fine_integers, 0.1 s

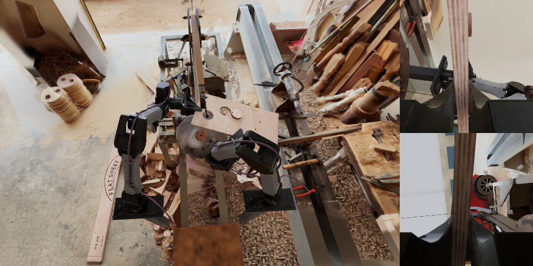R 279 -187 210, 74 -66 -8, -3 9 -100, 15. L 401 2 237, 0 -99 -13, 3 -13 99, 14. Camera -182 10 1052, 49 -1 -87, -5 -100 -2
27887,-18708,21026,-7531,18098,-16274,1462,40103,239,23688,17009,269,-203,1402

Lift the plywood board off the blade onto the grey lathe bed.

28637,-20520,20747,-7528,18451,-17048,0,42057,-2996,22162,16824,-709,-1019,4026
